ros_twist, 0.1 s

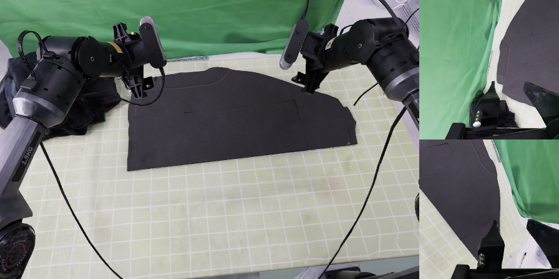R 472 -242 203, 51 9 -86, 80 -42 43, 60. L 488 110 226, 58 -29 -76, -82 -18 -55, 60. Camera 88 7 675, 42 -4 -91, -9 -100 0

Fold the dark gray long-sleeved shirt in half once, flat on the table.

right_twist: {linear: {x: -0.038, y: 0.000, z: 0.008}, angular: {x: -0.03, y: -0.03, z: 0.02}}
right_gripper: {position: 0.060}
left_twist: {linear: {x: -0.038, y: -0.001, z: 0.009}, angular: {x: 0.00, y: 0.00, z: 0.00}}
left_gripper: {position: 0.060}
